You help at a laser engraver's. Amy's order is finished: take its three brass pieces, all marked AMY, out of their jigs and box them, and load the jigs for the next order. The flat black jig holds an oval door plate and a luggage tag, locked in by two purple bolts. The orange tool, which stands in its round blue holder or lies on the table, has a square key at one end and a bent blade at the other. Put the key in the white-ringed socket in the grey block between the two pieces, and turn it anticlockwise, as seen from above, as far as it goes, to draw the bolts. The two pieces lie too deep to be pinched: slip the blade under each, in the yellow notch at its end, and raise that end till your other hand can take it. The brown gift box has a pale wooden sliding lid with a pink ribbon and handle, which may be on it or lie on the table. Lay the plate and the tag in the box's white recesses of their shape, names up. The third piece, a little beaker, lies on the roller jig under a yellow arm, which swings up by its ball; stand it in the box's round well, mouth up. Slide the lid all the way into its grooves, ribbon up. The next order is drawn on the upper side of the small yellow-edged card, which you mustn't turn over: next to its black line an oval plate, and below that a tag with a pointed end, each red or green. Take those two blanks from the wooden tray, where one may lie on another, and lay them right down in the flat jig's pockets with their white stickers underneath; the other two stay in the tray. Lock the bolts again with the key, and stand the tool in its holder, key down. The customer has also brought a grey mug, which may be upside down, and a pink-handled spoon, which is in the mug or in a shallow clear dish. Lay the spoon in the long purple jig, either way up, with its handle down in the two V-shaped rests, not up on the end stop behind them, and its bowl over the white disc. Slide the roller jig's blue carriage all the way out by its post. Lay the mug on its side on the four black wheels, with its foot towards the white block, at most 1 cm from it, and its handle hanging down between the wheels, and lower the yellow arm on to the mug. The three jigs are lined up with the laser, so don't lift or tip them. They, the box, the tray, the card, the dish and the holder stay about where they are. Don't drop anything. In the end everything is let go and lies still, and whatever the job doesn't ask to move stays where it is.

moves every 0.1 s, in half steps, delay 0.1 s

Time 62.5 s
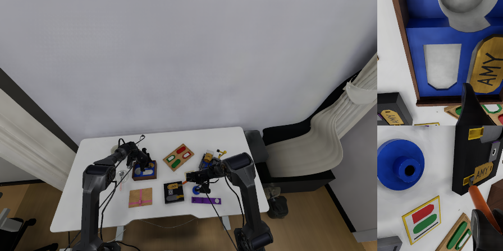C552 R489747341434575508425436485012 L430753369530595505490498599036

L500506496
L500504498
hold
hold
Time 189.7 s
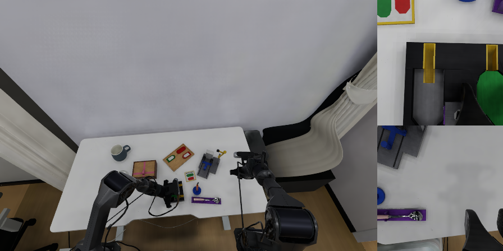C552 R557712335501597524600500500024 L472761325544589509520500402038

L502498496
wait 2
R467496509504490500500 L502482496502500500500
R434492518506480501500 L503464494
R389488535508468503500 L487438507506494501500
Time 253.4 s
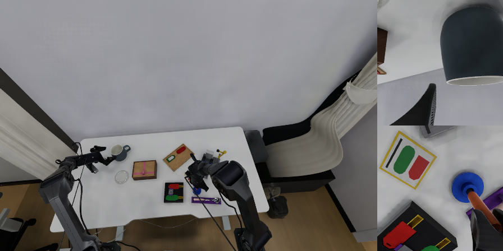C552 R502747332501600499575498434012 L368741383547564561421499561099

R504518500
R504512500
R504506500
R504502500500500500519
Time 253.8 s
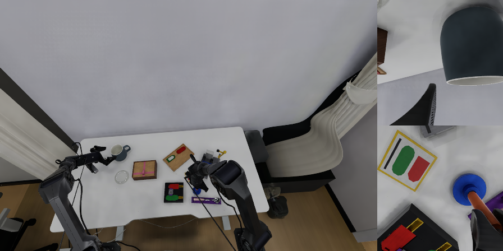C552 R502749333501600499575499434012 L368741383547564561421499561099

R504502498500500500519
R504502498500500500514
R506502499
R506502497
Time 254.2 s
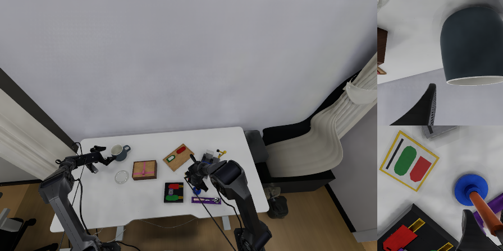C552 R501749333500600500575500434030 L368741383547564561421499561099

R506502495
R504500494
R502500496
hold
hold
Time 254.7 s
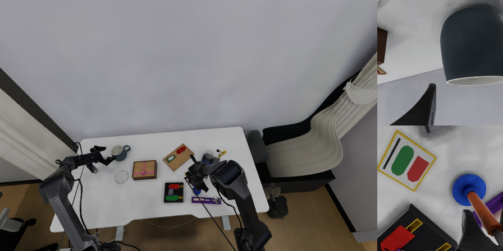C552 R502749332501600499575499434030 L368741383547564561421499561099

hold
R500470500
R500442500
R493416491500496500500
R486406481498490500500
R452426446498470500500
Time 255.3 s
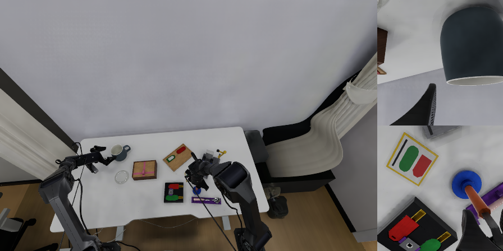C552 R502741332500600500576500435030 L368741383547564561421499561099

R417446415500452500500
R384486420502434500500
R371516441502426500500
R374554497502428500509
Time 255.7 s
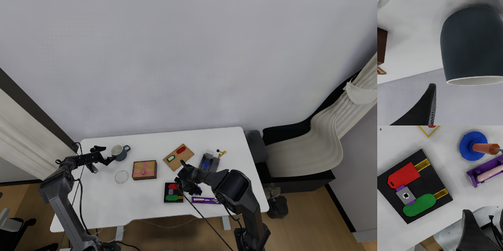C552 R488734320500600500591500458030 L368741383547564561421499561099

R386582536502434498509
R409590558502446498506
R424586564502454498500
R450570548502468498500
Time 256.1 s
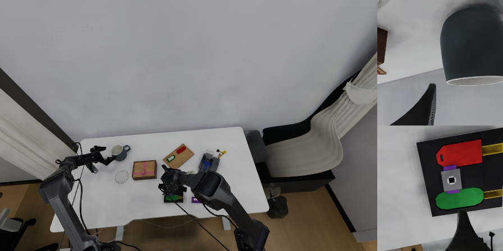C552 R469748324499600500600501491040 L368741383547564561421499561099

R473558532500480498500
R490532517500492498500
R497512514
R497500512
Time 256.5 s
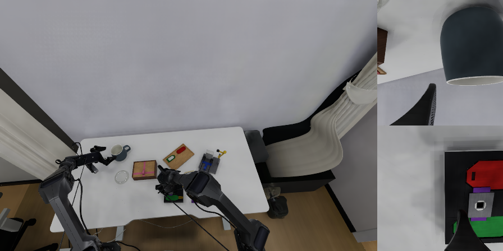C552 R465758328500600499600500502040 L368741383547564561421499561099

R495496512
R497496510
R497496510
R499496508
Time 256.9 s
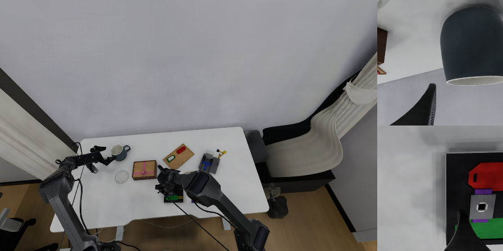C552 R464758328500600499600500502040 L368741383547564561421499561099

R501498506
hold
hold
hold
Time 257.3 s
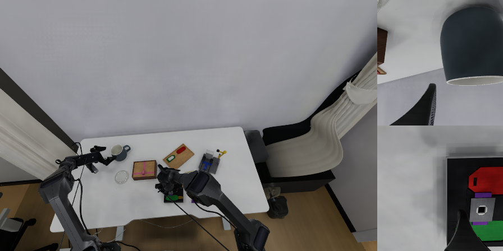C552 R464758329500600500600500502040 L368741383547564561421499561099

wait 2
R500508500
R500516498
R500522498
R500524500
R498516502
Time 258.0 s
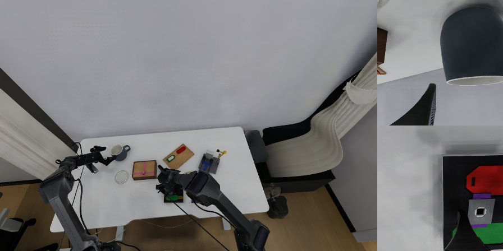C552 R465760329502600498600498503040 L368741383547564561421499561099

R494508503
R494502505
R494502505
R494502503
R494502503
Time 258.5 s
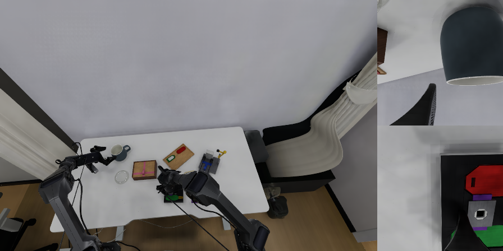C552 R466761328502600498600498503040 L368741383547564561421499561099

R496502504
hold
hold
hold
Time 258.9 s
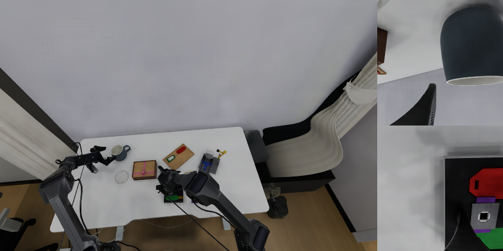C552 R465761329501600499600499503040 L368741383547564561421499561099

R502502500500500500460
R502502500500500500460
R502502498500500498475
R502502498500500498475
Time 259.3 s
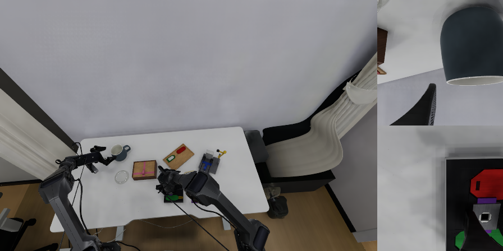C552 R464761329500600499600500503026 L368741383547564561421499561099

R502502498500500500475
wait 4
R502502498500490498490
R502502498500482498490
R502500498500474500490
R502500498500466498490
R502500498500470498490
R502500498500478498490
R500500498500482500514
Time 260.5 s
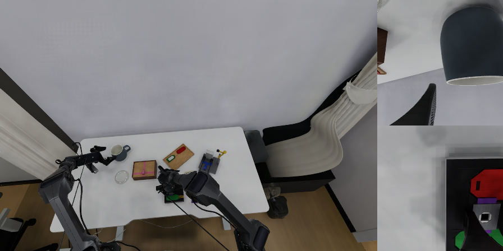C552 R465761329500600499599500511026 L368741383547564561421499561099

R500502498500484500513
R500500498500486498510
hold
hold
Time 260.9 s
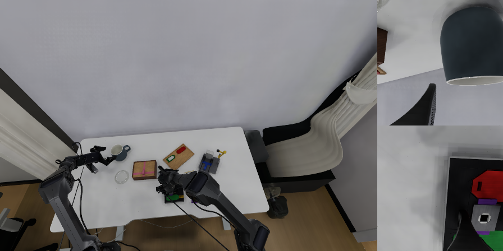C552 R465761330500600500598500518038 L368741383547564561421499561099

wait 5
R502476502
R502452504500498500500
R538448529500478500500
R572450554502458502500
R604462575502442502500
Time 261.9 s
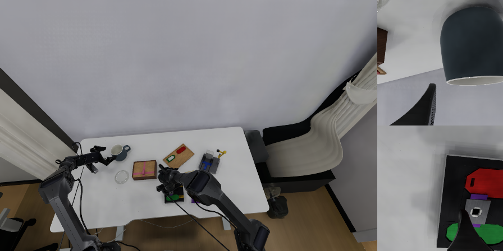C552 R468757331501600499597499525038 L368741383547564561421499561099

R615470584502436502500
R613470588502434504496
R609468588504432504500
R607468585504432504500
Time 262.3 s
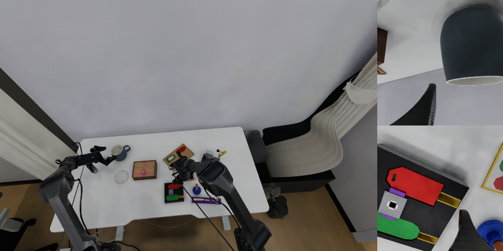C552 R488754344503600497581499558036 L368741383547564561421499561099

R607468585504434504500
R602470579504438504500
R596470574504442504500
R571470562504454504500
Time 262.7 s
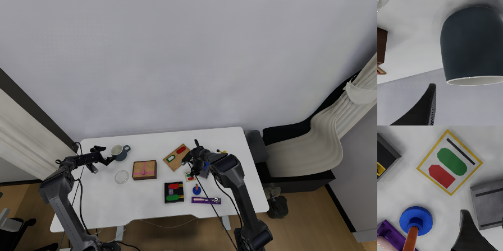C552 R507752357503600498554500584035 L368741383547564561421499561099

R550470550504464504500
R524474530504480504500
R507480515502492504500
R495484508
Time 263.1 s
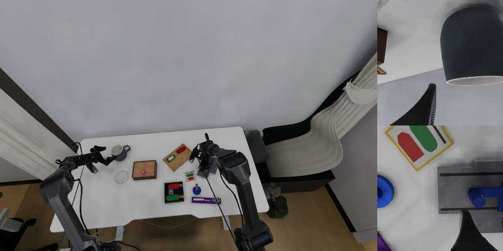C552 R516750364502600499536500593035 L368741383547564561421499561099

R493484507
R493484507
R496484506
R496486506
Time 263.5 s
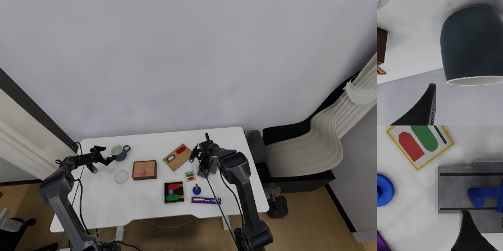C552 R515750364502600498536501593035 L368741383547564561421499561099

R497488506
R500492504
R500496502
hold
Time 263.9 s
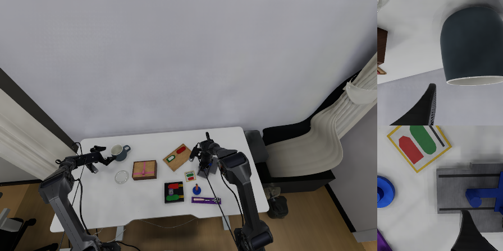C552 R515749365500600499537501593035 L368741383547564561421499561099

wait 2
R500520500
R500540500
R498552500
R498556500
R498550504
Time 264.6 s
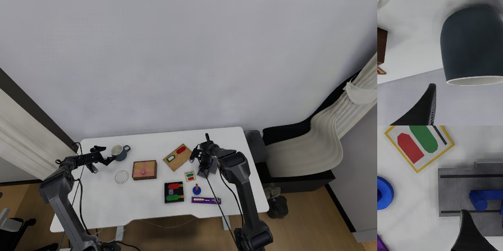C552 R515753364501600498537502593035 L368741383547564561421499561099

R496542506
R496530504
R498520504
R498512504
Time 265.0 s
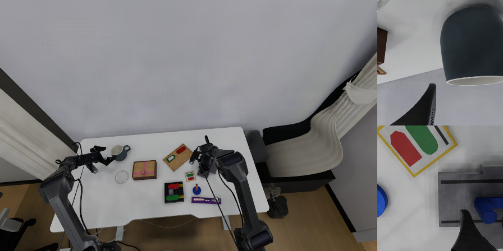C552 R515758364501600498537502593035 L368741383547564561421499561099

R498512502
R498512502
R498512502
R498510502
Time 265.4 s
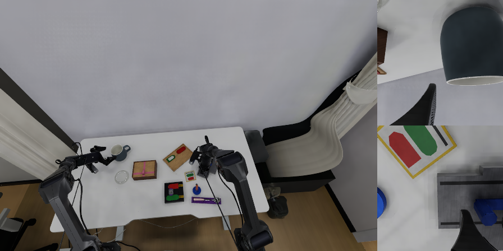C552 R515758364501600498537501593035 L368741383547564561421499561099

R498504500
hold
R498500500502500500492
R498500500500500500492
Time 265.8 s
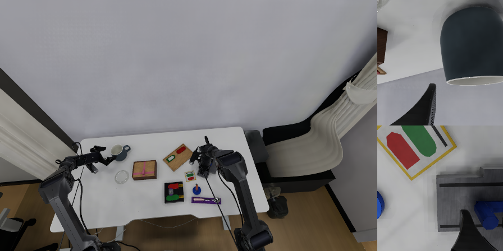C552 R515759365501600499537501593033 L368741383547564561421499561099

R500500498500500500485
R500500496500500500485
R500500496500500500487
R500500496500500500491
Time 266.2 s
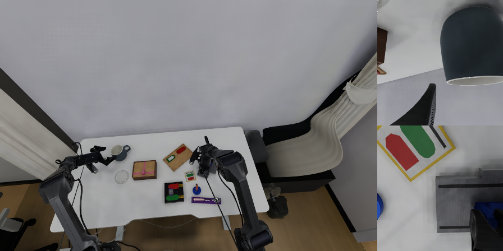C552 R515759365500600499537501593014 L368741383547564561421499561099

R500500498500500500495
R502500498500500500495
R502500498500500500495
hold
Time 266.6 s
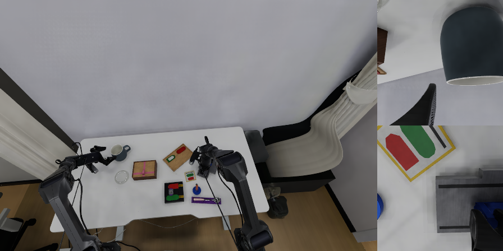C552 R515759365500600499537500593014 L368741383547564561421499561099

hold
hold
R492502477
R482502456
R479502446
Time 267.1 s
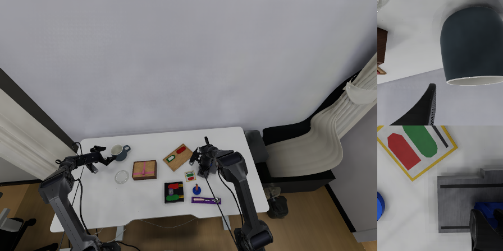C552 R515759363500600500536500593014 L368741383547564561421499561099

R477502446
R482502454
R483502462
R490500477
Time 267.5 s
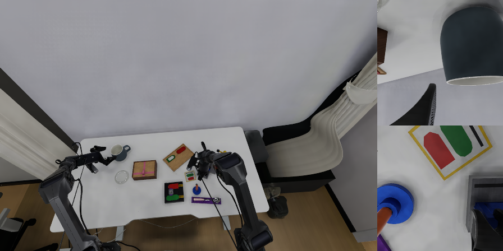C552 R511759355500600500536500593014 L368741383547564561421499561099

R493500485
R495500492
R495500494
R495500494498498500517
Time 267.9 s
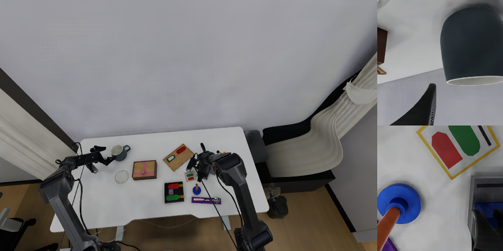C552 R511759354500600500537500593014 L368741383547564561421499561099

R495500494498498500517
R496500496498498500510
hold
hold
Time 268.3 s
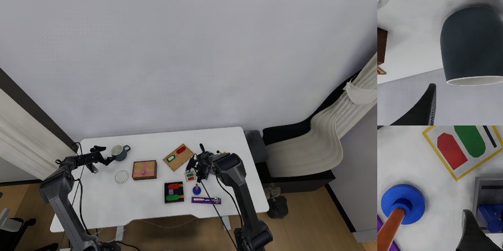C552 R510759353500600500536500593030 L368741383547564561421499561099

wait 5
R500472502 L504506504
R500444502 L507514509
R518408496502514500500 L507520511
R537390487504526502500 L507524515
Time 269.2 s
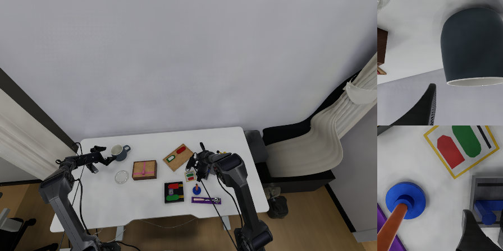C552 R510754353500600500536500593030 L368741383547564561421500561099

R562380475506542504500 L503516512
R575380468506550504500 L501508510
R579380465508556505500 L497502510
R579378465507558507500 L497502510
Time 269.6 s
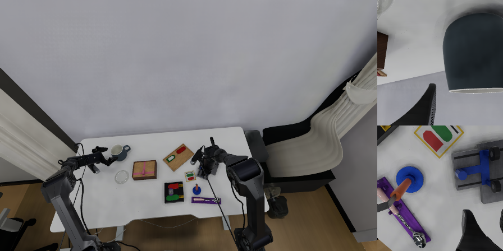C552 R518733351497600506555497584030 L369744384547564560421501562099

R590390460507564507500 L497502508
R598402456509572509500 L499504506
R607434451509580509500 L499504506
R613460449511582511500 L500502504
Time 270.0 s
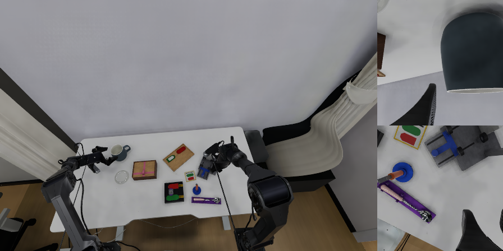C552 R531715347496599513578495563030 L369744384547564561421500561099

R611488451511582511500
R604506457513578511500
R583510471513564509500
R564510479513550507500
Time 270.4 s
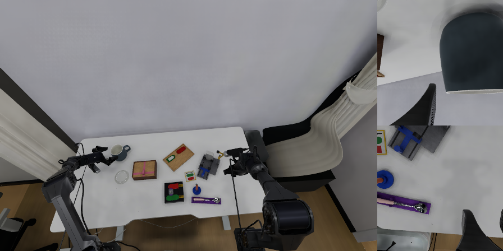C552 R549710338498598519598498522030 L369744385547564561421500561099

R537506491510530503500
R518502498506516501500
R508500503504508500500
R504500502
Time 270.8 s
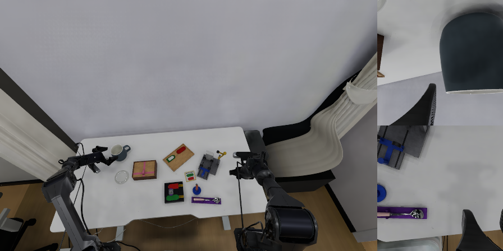C552 R556711335500597523600500501030 L369744385547564561421499561099

R504502500
R504502502
R504502500
hold
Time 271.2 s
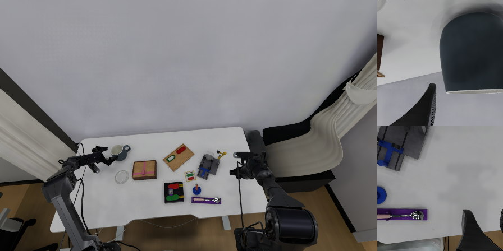C552 R557711335500597524600500500030 L369744385547564561421499561099

hold
hold
hold
L509510511
L516522521
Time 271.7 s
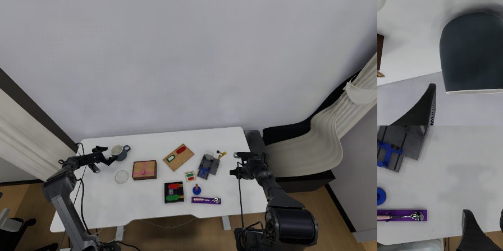C552 R557712335500597525600500499030 L369744385546564561421499561099

L524530530
L526534530
L524532530
L522530528
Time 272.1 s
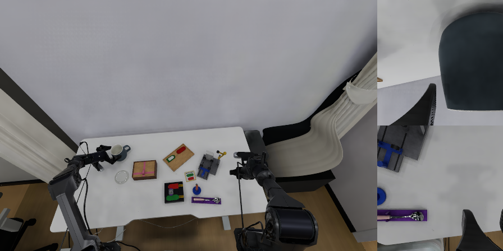C552 R557712335500597525600500499030 L372749390547564561422498562099

L514518519
L507508509
hold
hold
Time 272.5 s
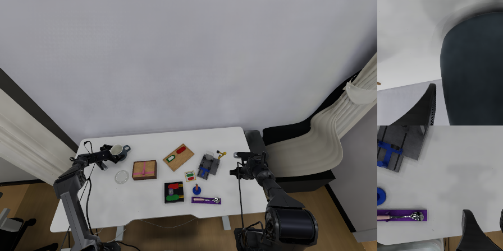C552 R557712335500597525600500499030 L375752392547564561422498562099

hold
L498500500498500500460
L498500500498500500460
L498502500500500500460
